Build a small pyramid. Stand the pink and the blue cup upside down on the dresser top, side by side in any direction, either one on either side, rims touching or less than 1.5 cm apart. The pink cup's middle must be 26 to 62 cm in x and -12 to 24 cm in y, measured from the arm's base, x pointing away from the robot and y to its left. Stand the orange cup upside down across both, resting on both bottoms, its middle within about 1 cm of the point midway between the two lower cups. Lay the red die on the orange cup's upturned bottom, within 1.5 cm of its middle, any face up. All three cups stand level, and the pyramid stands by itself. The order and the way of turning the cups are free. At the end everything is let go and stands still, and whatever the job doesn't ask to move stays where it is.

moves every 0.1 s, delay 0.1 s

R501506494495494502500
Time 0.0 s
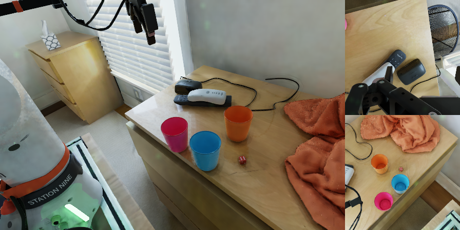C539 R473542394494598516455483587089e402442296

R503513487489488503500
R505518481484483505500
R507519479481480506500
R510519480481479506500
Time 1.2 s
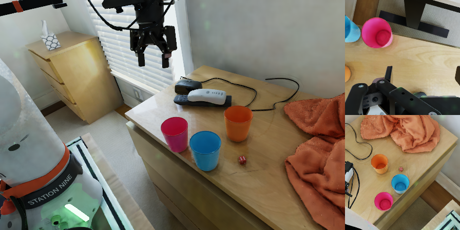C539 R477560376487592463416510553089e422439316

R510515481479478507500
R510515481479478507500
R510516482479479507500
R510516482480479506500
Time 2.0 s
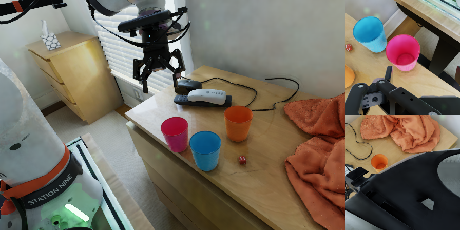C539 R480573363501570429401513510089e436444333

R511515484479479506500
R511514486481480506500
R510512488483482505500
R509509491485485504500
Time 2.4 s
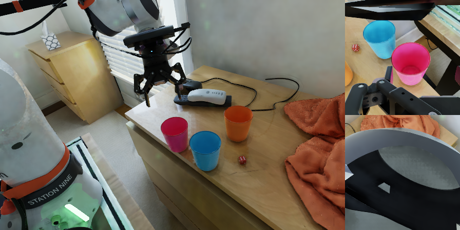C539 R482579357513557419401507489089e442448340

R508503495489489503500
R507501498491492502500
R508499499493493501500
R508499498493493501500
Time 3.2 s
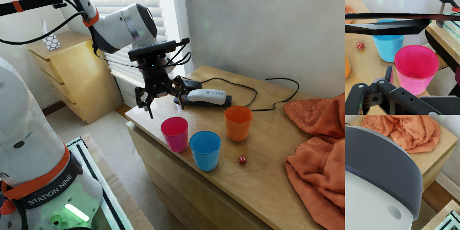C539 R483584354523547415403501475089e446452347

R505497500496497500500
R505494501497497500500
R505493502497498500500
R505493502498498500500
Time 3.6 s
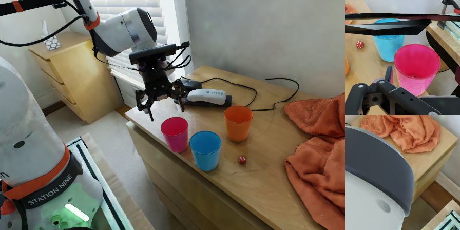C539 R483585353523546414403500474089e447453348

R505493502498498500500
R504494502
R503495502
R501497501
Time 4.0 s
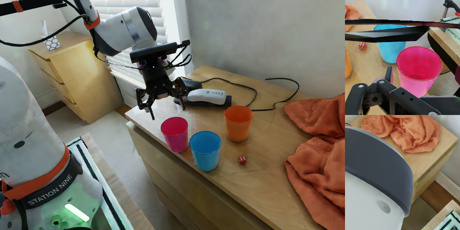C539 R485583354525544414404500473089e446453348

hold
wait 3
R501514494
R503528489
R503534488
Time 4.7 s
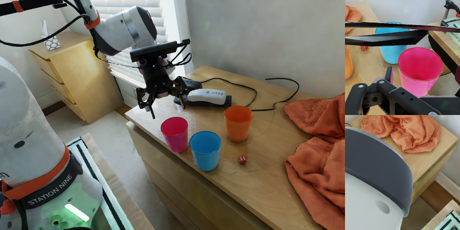C539 R485584354526543414404499471089e447454349

R504540482
R505541478502502499500
R505535477502503498500
R505528478503503498500
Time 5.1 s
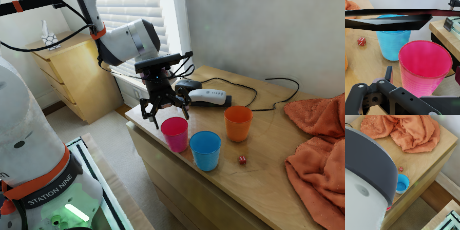C539 R487592349526542413405498470089e451457352

R503519485503503498460
R501513490504502498460
R499510495504502498460
R499509496504502498460
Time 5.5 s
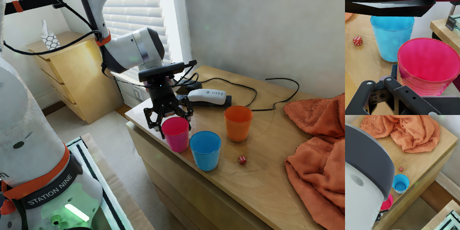C539 R488595346526541413404497471071e453459353

R499499497512502500460
R500488497520501503460
R502484500527501506460
R504479503531500508490
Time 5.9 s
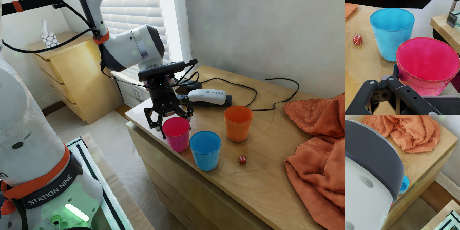C539 R489595346524551417404499471071e450454347

R504479504531500509490
R503481505531500510490
R503487506530500510490
R504492507530500510490
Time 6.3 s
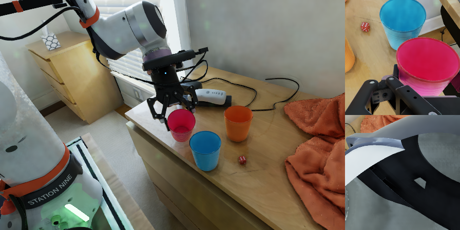C539 R492591349519574436405499470071e441445333

R505497509530500509490
R505499510530500509490
R506501511529500509490
R507502511529499509490
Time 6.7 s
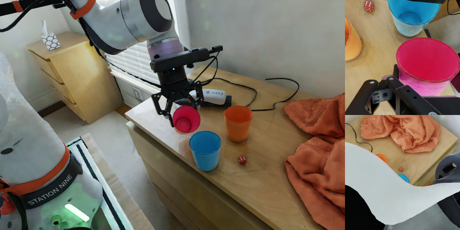C539 R495591353511591459405498469071e436441323

R508505512529499509490
R508506511529499508490
R508509509529500507490
R508511508528500507490
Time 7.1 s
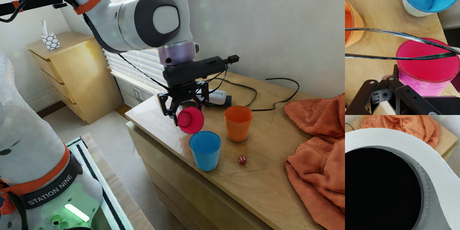C539 R497593357501599487406496467071e436441320

R507514506528500507490
R506518505527499506490
R506521504527499506490
R507522502527499506490
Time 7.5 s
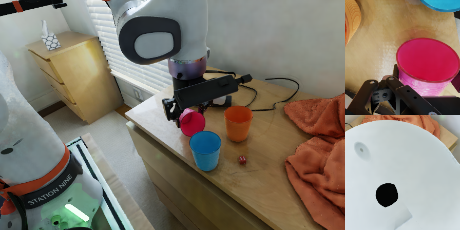C539 R496597358492599513406496467071e439442321

R509518501521499504490
R510512502515499502518
R511507502508500501518
R509503504497500497518
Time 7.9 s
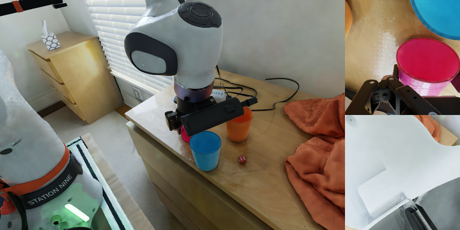C539 R497601358488595528406499465077e444443324

R507502504487501494511
R505502503479501492500
R502502504475502490500
R499503504474503489500
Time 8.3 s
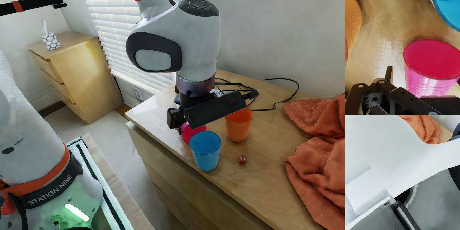C539 R499602359492599512407498462089e444444326

R500503500474504488500
R502503497473504487500
R503503497471504486500
R503503497470504485500
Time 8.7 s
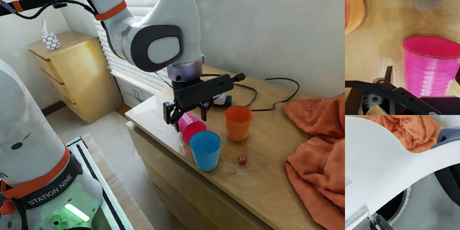C539 R497602359501599490408497462089e443444328

R506503498468504485500
R510503500468504485500
R512503501470504485500
R513504502471504486500
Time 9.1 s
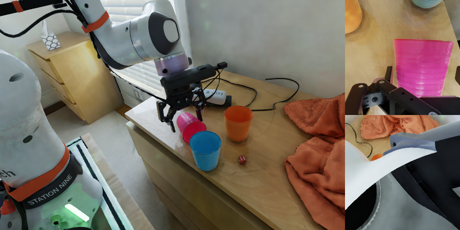C539 R496602359514591460407498463089e442446336

R512505501472503487500
R511506502472502487500
R509506503472502487500
R508506503479502490500
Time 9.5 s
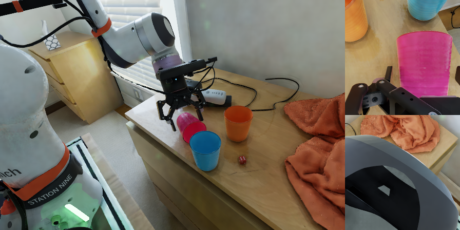C539 R497602358522575437407498464089e442452348

R508505503487501493500
R507504502494502495500
R506500500497502496500
R504498499498502497500
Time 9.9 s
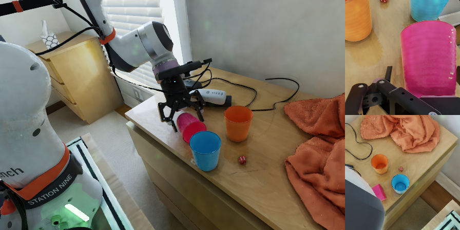C539 R498605360526567430407498464089e442457357

R503497499499502497500
R502498500
hold
hold
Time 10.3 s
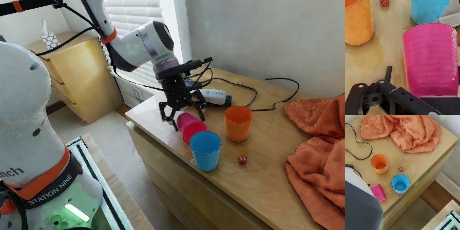C539 R498604359526566430406500465089e442457357

hold
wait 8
R497500499
R494500497
R494500497500500500460
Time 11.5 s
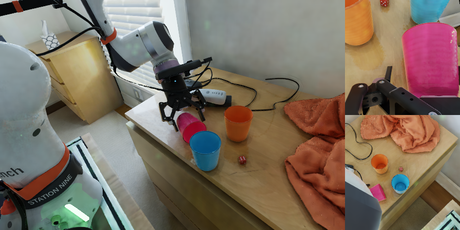C539 R498604360526566429406501465089e442457357

R495499497500500500460
R496499497500500501460
R496500497500500501460
R497499497500500501460
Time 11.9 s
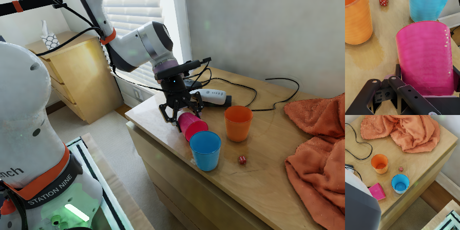C539 R498604360526566429406501465066e442457357

R497499497500500501460
R495489499507500504460
R494478502515499508490
R490473509522498511490
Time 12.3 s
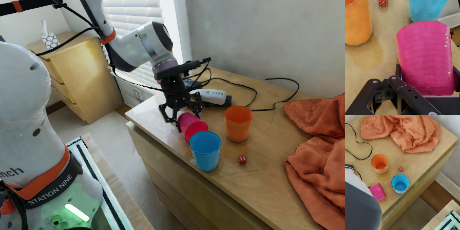C539 R497603360526567431406500465066e442455354

R487469514527498514490
R481472519529498515490
R477476523530498516490
R474483526530497515490
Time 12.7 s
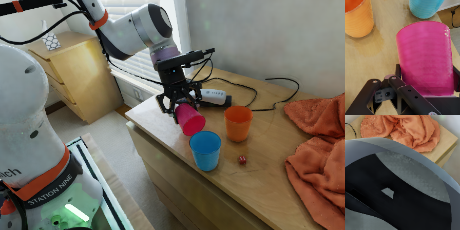C539 R495596365518584448407498464066e440447340

R474487528530497515490
R475490529529497514490
R477491529529497513490
R479491530529496513490
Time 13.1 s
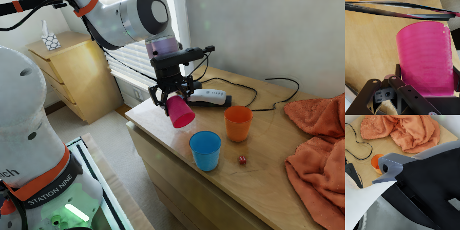C539 R487594373505596472408494461066e437443329

R481491529529496512490
R483491529529497511490
R485490528529497510490
R486490528529497509490
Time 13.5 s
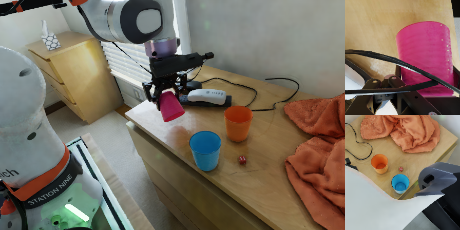C539 R479593381491600498410490458066e435441325

R487490528528497509490
R488490528528497508490
R490491528528497507490
R489492527527497508490
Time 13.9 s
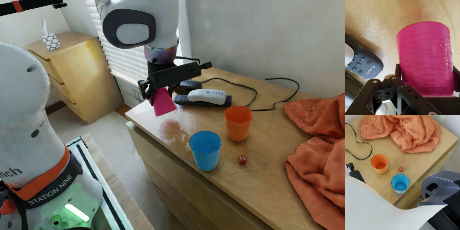C539 R473592389478595523412491454066e434441324

R489492527527497509490
R492495528527497509490
R496498529527498508490
R504501521519499504490
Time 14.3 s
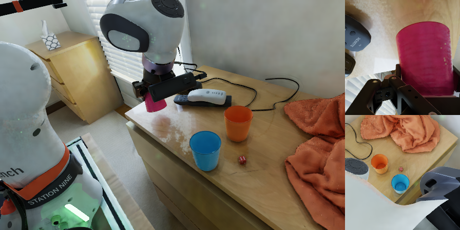C539 R464590397465582546414492449066e435442326

R508507518517499503490
R509509516516500503490
R509510515517500503490
R513514509512501501490
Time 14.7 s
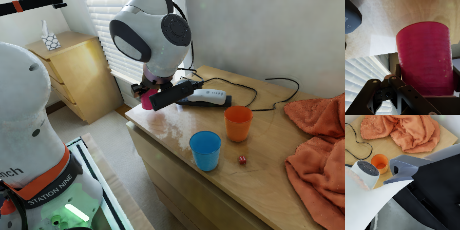C539 R461591402458570557416493447066e438444332

R516515505507501499490
R517515504504502497490
R517514504503502496490
R516513504503502496490
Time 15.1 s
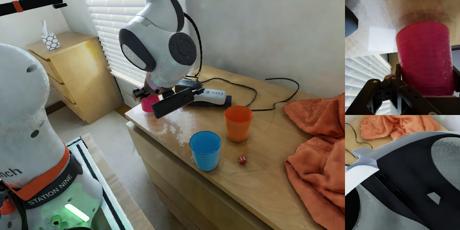C539 R461594402457567560416494446066e441446338

R515513503503501496490
R514510503502501496490
R514507503502501496490
R514505503502502496490
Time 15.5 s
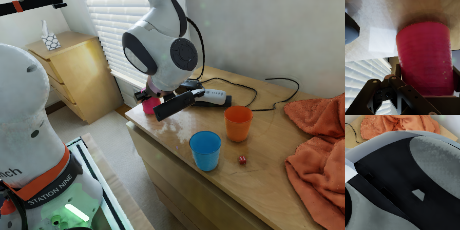C539 R461597403456567560416494446066e442447340

R513503503502502496490
R513503502502502496490
R513503502502502496490
R512503501502501497490
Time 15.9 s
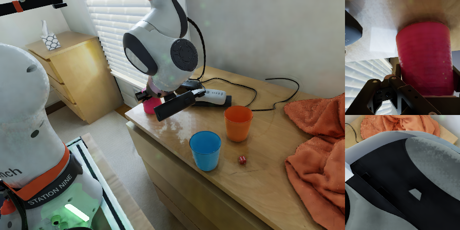C539 R462597404458567562415496447066e442448341

R509503499
R506503499
R503501499
hold
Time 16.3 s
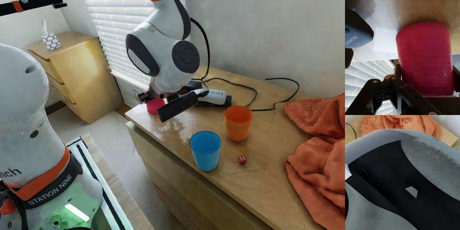C539 R465598403459567563415498447066e443448342

hold
hold
R499500499500500500523
R499501499500500500523
R500500499500500500523
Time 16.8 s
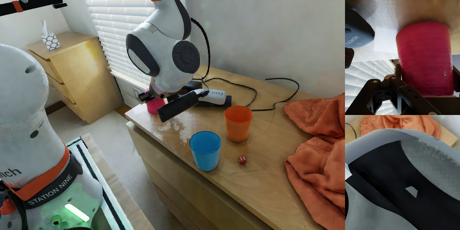C539 R465598403460567563415498447073e443448342

R500499499500500500515
R501488498498500499506
R502477495496500497500
R506469489490499492500
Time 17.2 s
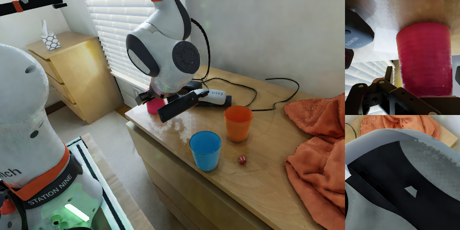C539 R465598403460567562415499447089e442447340

R507462483484499488500
R506460477481499485500
R504461474480499484500
R504467470480499483500
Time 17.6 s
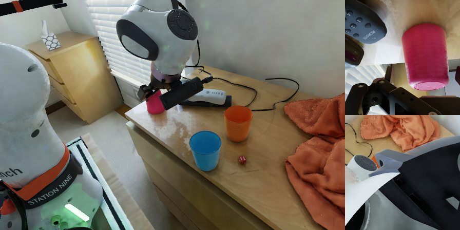C539 R470591398468582547417499444089e437443329

R506473467481500482500
R508480465481500482500
R510484464481500482500
R513486464482501481500
